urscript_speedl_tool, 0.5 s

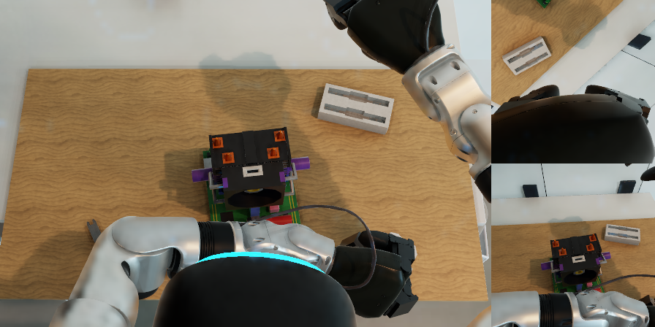R 123 606 414, -23 89 40, -73 -43 53, 27, tips -30 66 135, -29 100 127, -56 40 57. L 175 799 193, 47 70 53, 71 5 -70, 38, tips 4 60 133, 6 105 135, 43 42 57. Camera 859, -1 92 38, 100 1 0

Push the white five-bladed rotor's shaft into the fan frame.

speedl(in_tool([0.000, 0.000, 0.000, 0.00, 0.00, 0.00]), a=5) # right
rq_move(165) # right
set_thumb([0.000, 0.000, 0.000]) # right
set_index([0.000, 0.000, 0.000]) # right
set_middle([0.000, 0.000, 0.000]) # right
speedl(in_tool([-0.001, 0.000, 0.024, 0.00, 0.00, 0.00]), a=5) # left
rq_move(139) # left
set_thumb([0.000, 0.000, 0.000]) # left
set_index([0.000, 0.000, 0.000]) # left
set_middle([0.000, 0.000, 0.000]) # left
